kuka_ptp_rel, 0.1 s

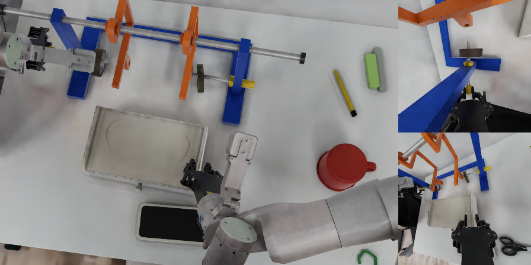R joints 76 18 -111 -127 118 -41 -78, 318 36 111, 62 25 -74, -5 -93 -36, 26. L joints -69 61 82 -75 4 12 -53, 544 407 64, 40 -2 -91, -91 3 -40, 17. Camera 129 14 1100, 25 3 -97, 13 -99 0

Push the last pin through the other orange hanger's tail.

R: PTP_REL {A1 -0.04, A2 -0.17, A3 -0.06, A4 0.08, A5 -0.03, A6 -0.17, A7 -0.13}
R: GRIP(24.3)
L: GRIP(0.0)
